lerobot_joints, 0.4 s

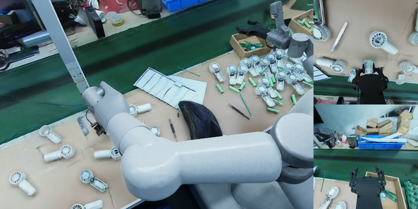R joints -1 9 1 -104 10 28 7, 564 -229 152, 96 14 -26, 13 -99 -3, 70. L joints -83 64 110 -57 71 -60 -5, 436 535 47, 12 1 -99, -22 97 -2, 29. Camera -8 545 903, 45 -24 -86, -48 -88 0
{"right_j1.pos": -1.2, "right_j2.pos": 9.2, "right_j3.pos": 0.6, "right_j4.pos": -103.7, "right_j5.pos": 10.4, "right_j6.pos": 27.6, "right_j7.pos": 6.7, "right_grip.pos": 100, "left_j1.pos": -82.8, "left_j2.pos": 63.5, "left_j3.pos": 109.5, "left_j4.pos": -57.2, "left_j5.pos": 71.0, "left_j6.pos": -60.0, "left_j7.pos": -5.0, "left_grip.pos": 41}

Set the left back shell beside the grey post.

{"right_j1.pos": -1.2, "right_j2.pos": 9.2, "right_j3.pos": 0.6, "right_j4.pos": -103.7, "right_j5.pos": 10.4, "right_j6.pos": 27.6, "right_j7.pos": 6.7, "right_grip.pos": 100, "left_j1.pos": -83.9, "left_j2.pos": 58.2, "left_j3.pos": 115.9, "left_j4.pos": -46.8, "left_j5.pos": 95.1, "left_j6.pos": -55.2, "left_j7.pos": 23.5, "left_grip.pos": 0}
